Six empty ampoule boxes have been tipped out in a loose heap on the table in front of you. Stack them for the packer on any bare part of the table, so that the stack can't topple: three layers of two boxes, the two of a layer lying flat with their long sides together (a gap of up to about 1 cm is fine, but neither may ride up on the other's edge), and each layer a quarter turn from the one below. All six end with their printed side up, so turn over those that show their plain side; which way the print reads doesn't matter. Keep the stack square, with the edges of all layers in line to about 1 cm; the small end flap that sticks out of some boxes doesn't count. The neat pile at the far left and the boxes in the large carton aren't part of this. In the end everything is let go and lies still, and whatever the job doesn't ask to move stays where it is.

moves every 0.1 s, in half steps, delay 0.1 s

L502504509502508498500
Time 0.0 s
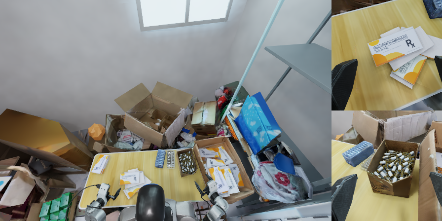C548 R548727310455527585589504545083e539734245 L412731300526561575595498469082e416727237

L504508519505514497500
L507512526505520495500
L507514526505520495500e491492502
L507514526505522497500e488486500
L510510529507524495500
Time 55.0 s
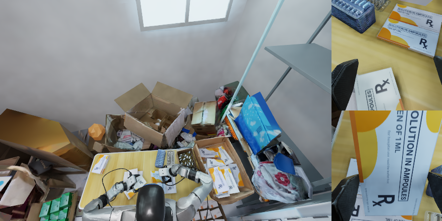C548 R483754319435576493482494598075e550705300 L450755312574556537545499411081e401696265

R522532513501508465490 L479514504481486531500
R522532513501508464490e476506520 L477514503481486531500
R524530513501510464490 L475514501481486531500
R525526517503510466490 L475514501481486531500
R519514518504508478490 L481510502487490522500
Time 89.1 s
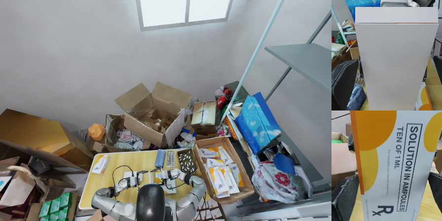C548 R467738311402499481481480596076e544719298 L467732311598498520520517403081e405702280

R527510506513492488490 L464506499497498516500
R527510506518486483490 L465510499495500524500
R528514504523482478490 L469516502492500527500
R526520501523482476490e505488503 L473522503490500529500e493478472
R526526501523482476490e504490503 L476526507490498529500e495482476
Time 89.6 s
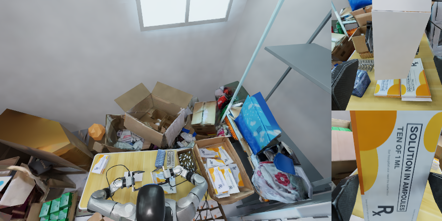C548 R473740312405513471468471590076e546715299 L459734310597515520517517403081e403697276

R525524505525484477490 L479524514492500529500
R525526505525484477490 L481524512494502529500
R525524505525484477490 L479528512492502531500
R524526503523482476490 L479528512492500531500
R526526503523482476490 L479528512492500531500
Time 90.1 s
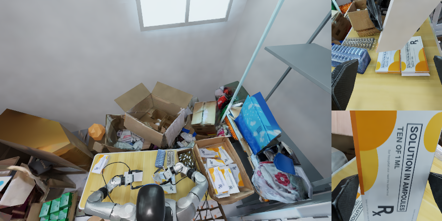C548 R478745312413534463452462579076e546712301 L454739313591536518514516402081e402693274

R526528503523482476490 L477528512492500531500
R528528504523484476490 L477528512494502531500
R525528505523484476490 L477528514494500531500
R526526503523484476490 L477528514494500531500
R524526503523482476490 L477526514494500531500
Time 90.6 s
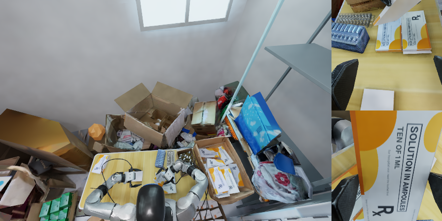C548 R482750313426554460436459565076e545709303 L450745316581557516510513401081e403691274

R526526503523482476490 L477526514494500531500
R526526503523482476490 L478526516494502531500
R526524503525482477490 L476526516494502531500
R528524504526482475490 L476524516494500531500
R525524505526482475490e502498498 L474524517494500531500
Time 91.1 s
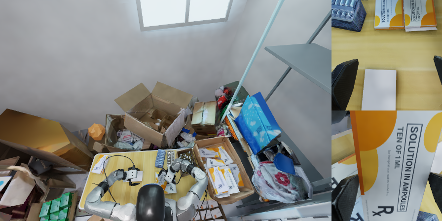C548 R487754313442572462421461547076e545706304 L445750318566574512507510401081e404690276

R525526505523484476490e502500498 L476524516494500531500
R523522509525484479490 L476522518496500532500e505506517
R523520509525484479490 L474522519496500532500e505508517
R525520509525484477490 L477518522498502530500
R527524508526484475490 L476516526498502530500
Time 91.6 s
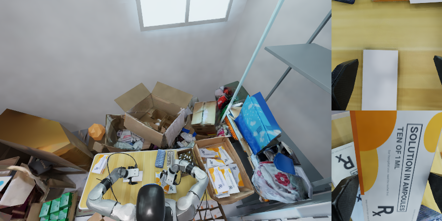C548 R492759313459586468410468529076e545704304 L441756320548587506504505400081e405690280

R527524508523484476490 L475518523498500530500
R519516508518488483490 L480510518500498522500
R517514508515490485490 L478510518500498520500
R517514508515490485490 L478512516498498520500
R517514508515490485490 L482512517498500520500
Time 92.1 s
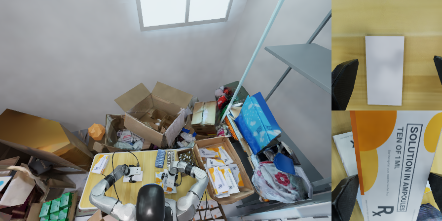C548 R496762313474594477404477516076e545703305 L437760323533594503502502400081e407690285

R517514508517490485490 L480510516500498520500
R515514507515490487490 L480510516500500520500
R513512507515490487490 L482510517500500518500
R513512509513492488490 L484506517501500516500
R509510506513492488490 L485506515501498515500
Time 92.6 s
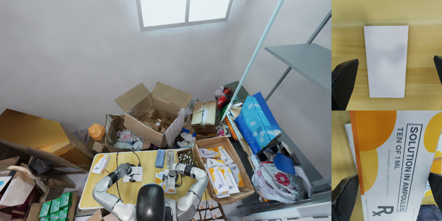C548 R499765314484597484401485507076e545703305 L435763324521598500502500400081e409691289

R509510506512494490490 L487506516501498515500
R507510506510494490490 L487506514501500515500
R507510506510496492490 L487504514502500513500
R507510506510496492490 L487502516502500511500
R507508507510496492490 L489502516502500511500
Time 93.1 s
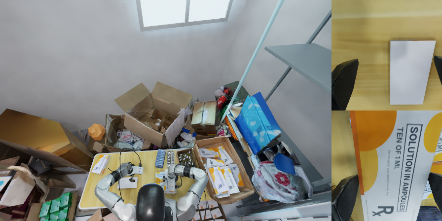C548 R500766314489599490401489501076e544704305 L433765325513599498502498400081e411691291

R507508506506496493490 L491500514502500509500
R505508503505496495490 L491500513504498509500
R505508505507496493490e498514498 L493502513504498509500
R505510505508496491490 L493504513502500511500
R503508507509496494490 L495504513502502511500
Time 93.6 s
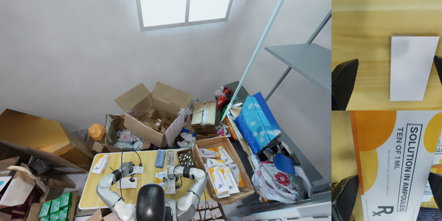C548 R501768314495600493400494497076e544705305 L432766325508600497502496400081e412692293

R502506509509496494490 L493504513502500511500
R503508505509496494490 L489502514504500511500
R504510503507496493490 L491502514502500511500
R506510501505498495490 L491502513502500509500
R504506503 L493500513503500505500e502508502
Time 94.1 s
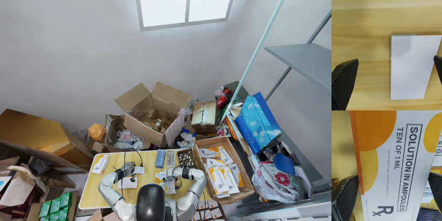C548 R501769315498600498400498494076e543706305 L432768325502600495501495400081e414693295

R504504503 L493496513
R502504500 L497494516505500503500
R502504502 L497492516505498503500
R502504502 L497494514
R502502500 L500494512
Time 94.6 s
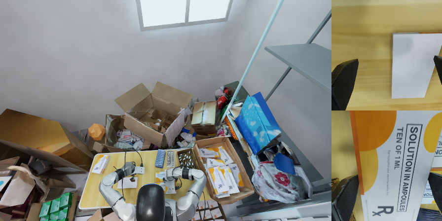C548 R501769315498600499400498493076e543706305 L431768326501600496502496400081e414693296

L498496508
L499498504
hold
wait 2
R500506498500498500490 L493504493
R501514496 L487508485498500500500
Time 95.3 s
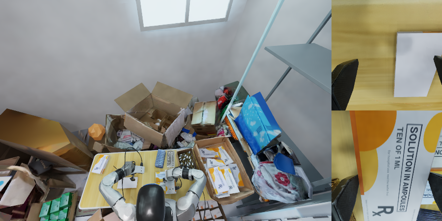C548 R501770315499600499400499494076e543707305 L431767327500600497503497400081e413693295

R499520496500496500490 L484512476494500499500
R497520495 L484516470492502498500
R498522498 L482516470492502498500
R498522498 L482516470492500498500
R498518500 L484516468492500498500
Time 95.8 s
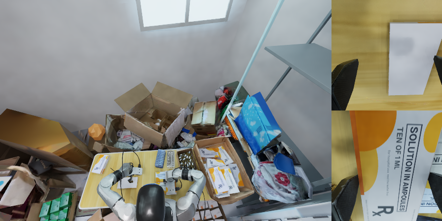C548 R502774314500600499400500492076e542709305 L426769323501600495503495400081e411694293

R498512500 L484516468492500498500
R500508500498498502514 L482518470492500498500
R498504498498498502507 L484520470492502498500
R498492498498498500505 L487526475492500498500
R496480499 L486530481494500501500
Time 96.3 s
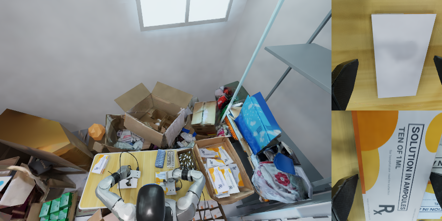C548 R502776314500600499400500492081e542709305 L423772318502600490503490401081e410695291

R495476497 L490532488
R492476500 L496532491
R490480500496504507500 L498524489
R489480502492506511500 L497514485
R487478502489510514500 L498508481
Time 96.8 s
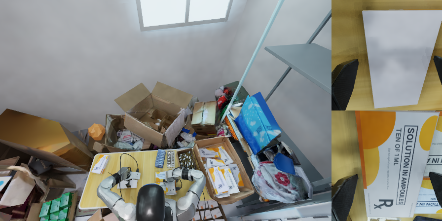C548 R502772314499600497400499494081e543708305 L423777317502599490503490401081e410697291

R485480501487510514500 L499506477
R487480502487512514500 L500510478500500500500
R485480503487512516500 L499512484506498499500
R485480503487512516500 L498514487510498500500
R485480503487512516500 L498514489510500500500
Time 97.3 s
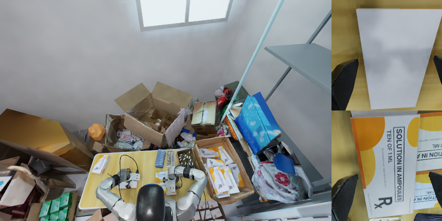C548 R501769313490599487401490502081e544706305 L422778316502600495504495400081e409698290

R483478503487512516500 L500512492508500500500
R483478505487512516500 L499510494
R481478504487512516500 L499508494500500500485
R483480505487512516500 L502506492500500500485
R483480505487512516500 L502494492498500500491
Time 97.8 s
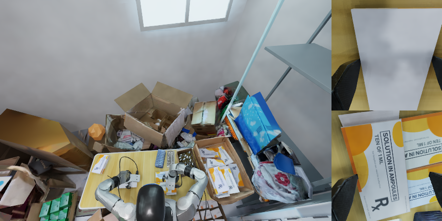C548 R498767313480595478402482512081e545706304 L422780316501600499504499400076e408698288

R483478505487512516500 L502484492498500500491
R483478505487512516500 L504476491498500498491e489492482
R483478505487512516500 L507474487e489492482
R483480505487514516500 L514472493500502490490
R481480502486514518500e503510495 L520474492502502482490
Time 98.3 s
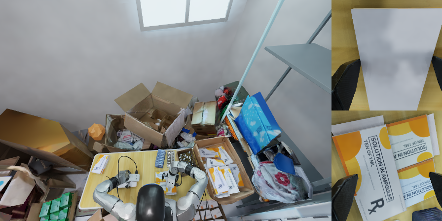C548 R496764313470591471406476522081e545706304 L422774316503600501504501400075e407696286

R481480502486514518500 L524476491503502476490
R483478505486512518500 L531478490502502472490
R480476506487512516500 L535480489502502472490
R481478502487512516500 L537480491502500472490
R481480502487512516500 L533480488502500472490
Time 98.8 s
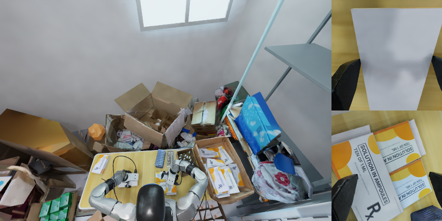C548 R494761313459584465411470534081e545707303 L427769316519598505504505400075e405693281

R481480502486512518500 L535480487502500472490
R481478504486512518500 L535480489502500472490
R481478502486512518500 L535480489502500472490
R481476504486512518500 L535480489502500470490
R483478505484512517500 L533478490502500470490
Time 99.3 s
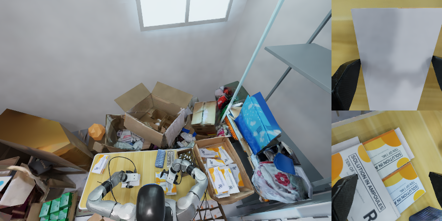C548 R491758313448576461417466544081e545709303 L433765315537593508504507400075e403692277

R481478504484514517500 L535478491502498472490
R483478505487514516500 L532476492504498472490
R483476505487514516500 L532478492504498472490
R484476507487514516500 L532476492504500470490
R484478507487514516500 L532476494504498470490
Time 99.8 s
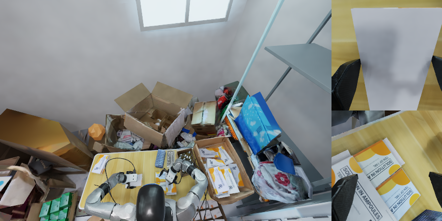C548 R489756313438566458425465555081e545710302 L439760314553584510504510401075e403692274

R485478505486512518500 L530476494504498472490
R483476505486512518500 L532476494502498472490
R482476507486514518500 L529474496502498472490
R482476507486514518500 L529474496504496470490
R482476507487514516500 L529474496504496470490
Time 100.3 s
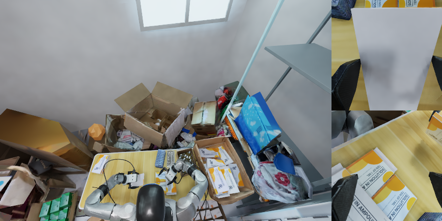C548 R487753312429556457433464565081e546712301 L445755314568573513506512401075e402692273

R482476507487514516500 L527474495504496470490
R484476507487514516500 L527474495504496472490
R483476505486514518500 L528474493502498472490
R482474507486514518500 L528474493502498472490
R482474507486512518500 L528476493502498470490
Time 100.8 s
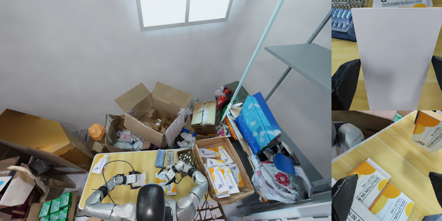C548 R484750313421545459443466575081e546714300 L450750313580558516508515401075e402693273

R483474505486512518500e500516490 L527476495502496470490
R485476505486512518500e502516488 L527474495502496470490
R484474507489514516500 L527474495502496472490
R482472507489512516500 L526474495502496472490e497518495
R485474505486514518500 L525474497502496472490e499520496
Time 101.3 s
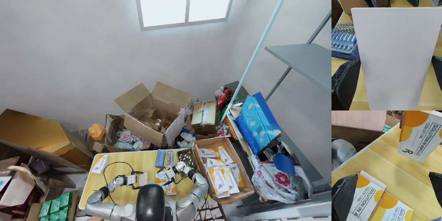C548 R482747313414533462452470582081e546716298 L456746312589542517512515402075e402696273

R486474507486514518500 L526468501506498471490
R484474507488512518500 L528464504508498471490
R487478505491508513500 L516478501504496480490
R489480504491508513500 L512480500502496482490
R491482504491510513500 L515480499502498482490
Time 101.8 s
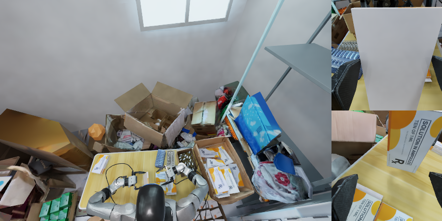C548 R480744313409523466460473588081e547717297 L461741312594528519514518403075e402699274

R491482506491510513500 L515482497500498480490
R491480506494508511500 L515482499500496482490
R489480506494508511500 L513484498500496482490
R489482504492508511500 L513484498499496484490
R491484504492506511500 L511484498499496484490
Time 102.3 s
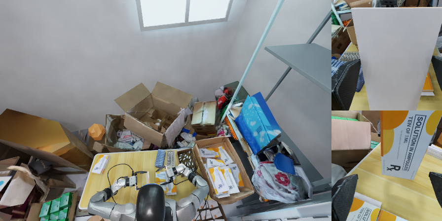C548 R478743313406517470467477592081e547718296 L464738312597517519516518403075e403702275

R493484505494506509500 L508486500499496485490
R493484505494506509500 L509486498499496485490
R495484505496506507500 L508488500498496487490
R495484503496506507500 L506490499498498487490
R495486503496506507500 L507490497498498489490
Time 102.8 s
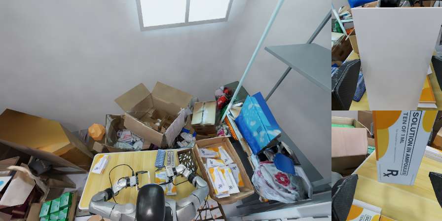C548 R477742313405512473471479593081e547719295 L466736312598509519517519403075e403703276

R495486503496504507500 L504490499498498489490
R495488505496504507500 L502492498498496491490
R495486505496504507500 L505492497498498489490
R495488503496504507500 L504492499498496489490
R495486505496504507500 L506490499498498489490
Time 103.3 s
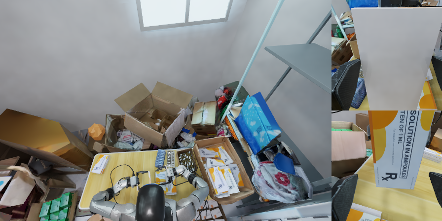C548 R477741314404509475473481594081e548719294 L467734312598504520518519404075e403705276

R493486503496504507500 L504492499498498489490
R493484503496504507500 L505492497498498489490
R493486503494506507500 L505492497498496489490
R495486503494506507500 L504490499498496489490
R497488504496504507500 L505492497498498491490
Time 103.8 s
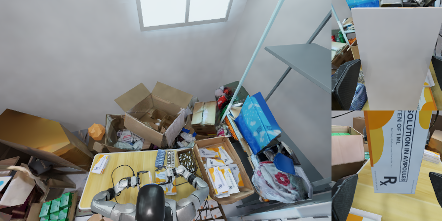C548 R476740313403506477476484596081e548720294 L469733312598499521520519404075e404706277

R497490504499502506500 L503494496497500493490
R497490504 L501498496
R499492504 L501498496
R499490504
R499492504
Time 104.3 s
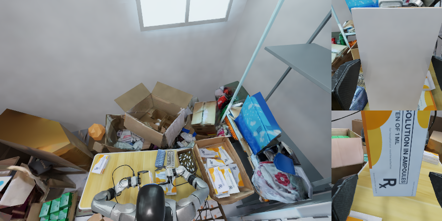C548 R476739314403504477477484596081e548720294 L469733312598498520520519404075e404707277

R500496502
hold
hold
hold
hold
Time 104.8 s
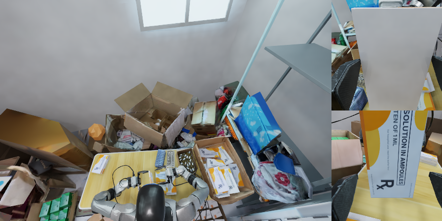C548 R476739314403503478477484596081e548720293 L469732311598497520521517404075e404707277

hold
R493500494502508502500
R486502489503514507500
R481502484504518509500
R477500483506518509500
R473498484505510507500
R470498486
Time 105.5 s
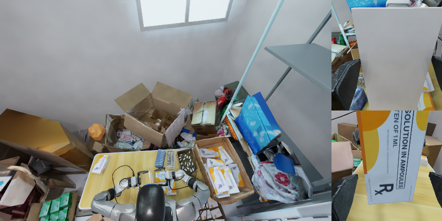C548 R472739313400498491491481598081e548722291 L469732311598497521521517404075e404707277

R479500494
R486502499
R491500502
R494502507
R493502505499494496500
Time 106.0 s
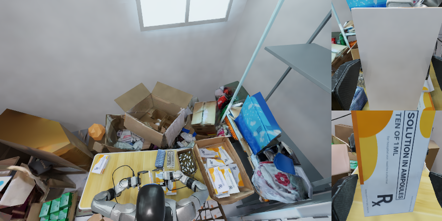C548 R469738313400497490491480598081e546723291 L469732311598497521521517404075e404707277

R492502500499490496500
R490502498499488496500
R491504496498486498500
R491504494501488496500
R493506493501492496500
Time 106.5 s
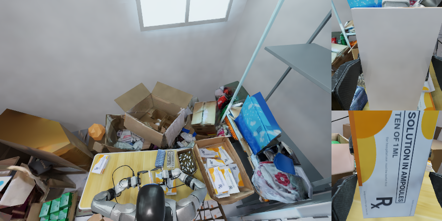C548 R467738313402499482483480596081e545723294 L469732312598497521521517404075e404707277

R497504493500496498485
R497504493498496498485
R498504498500498498491
R498504498500498498491
R498502498500498498492
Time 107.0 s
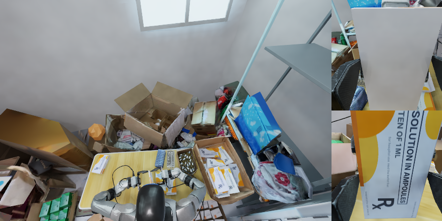C548 R467738312402499481481480596076e544723294 L469732312598497521522517404075e404707277

R499502496 L500500498500500500514
R499502496 L500500498500500500507
R499502496 L500500498500500500505
hold
hold
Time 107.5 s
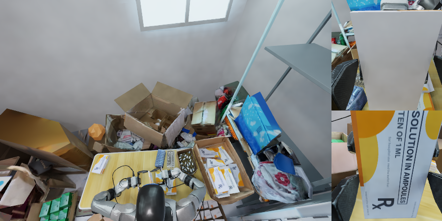C548 R467739312402500480480480596076e544723294 L469732311598497521521517404081e404706276

hold
R504500501 L488502498
R510500502 L478500496
R518502504503498496490 L470502496499500504500
R523504507507494493490 L465502501496498507500
R525508509517488485490 L465504501493496513500
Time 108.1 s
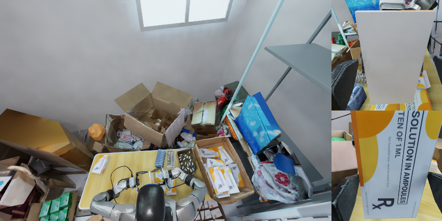C548 R469739312403503477477479595076e545722295 L465732310598499519519517403081e403705275

R523512509525482479490 L465504501493496515500
R521520506528480473490 L469504502491498516500
R518528504528480471490e495488515 L469506502491498516500
R514534503528480471490e491492514 L469508504490498518500
R511532508530480471490 L469510504490498518500
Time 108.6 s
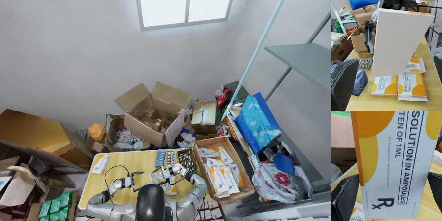C548 R473743312410526465458467584076e544717299 L458733309597512520518515403081e402699271

R508530510530478471490 L469512504490498518500
R509530508528478471490 L469512504490496518500
R509534504526478471490 L468512506490496518500
R509534504528480471490 L468512508490496518500
R507534504528480471490 L466512507490498518500
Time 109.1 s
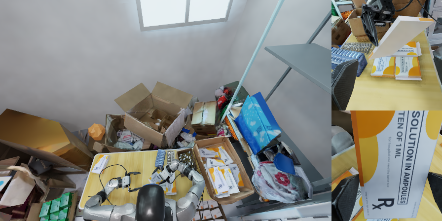C548 R475749313425552460437460566076e541714303 L452736309595527518516511402081e402694269

R507532504528478471490 L463512509492496521500
R507530504528478471490 L463510509492496521500
R507532504528478471490 L463510509492496519500
R507532504528478471490 L464512507492496519500
R507530504528478473490 L463512509494496521500
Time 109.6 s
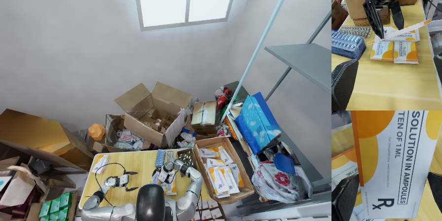C548 R476756314445575462419463545076e538711307 L446738310590540517516507401081e402692267

R509530506530478471490e482500509 L463512509494496521500
R507528506528478473490e480502508 L464512507494498521500
R503516507520486482490 L472508507495498515500
R504512509520490484490 L474506507495498513500
R505516507520488484490 L474506507495496513500
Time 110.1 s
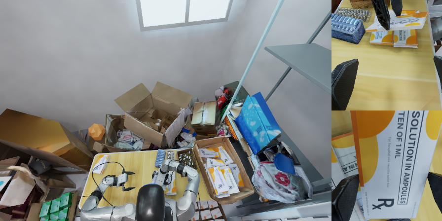C548 R478761314464589470408471526076e534710309 L441740310585551515515504401081e402690266

R503516505520486482490 L472506509497496514500
R503516505518486483490 L472504509497496514500
R505516505518488483490 L474504509497498514500
R503516507515490485490 L476504507498498512500
R503512507515490487490 L478504508498496512500
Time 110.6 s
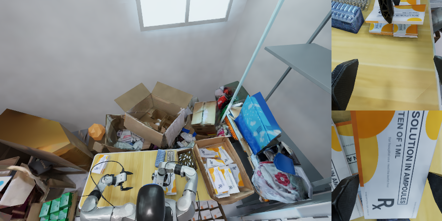C548 R479764315478595480403480512076e531710310 L436742310580559513515502401081e402690266

R503510507513492488490 L478502508498496510500
R503510505513492488490 L480502508498496510500
R501510504512492490490 L480500508498498508500
R501508504512494490490 L482500509500498508500
R501506506510494490490 L482500509500496508500
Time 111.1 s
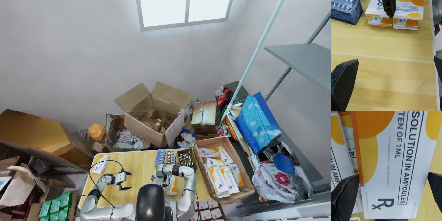C548 R479766315487598487401487504076e528710311 L434743310576564511515500401081e402689266

R499506506510494492490 L484500507500496508500
R499504504507496493490 L486500507501496506500
R503506507507498493490 L488498508501498506500
R501506504507496493490 L488498508
R499506506510494492490 L486500509499498506500
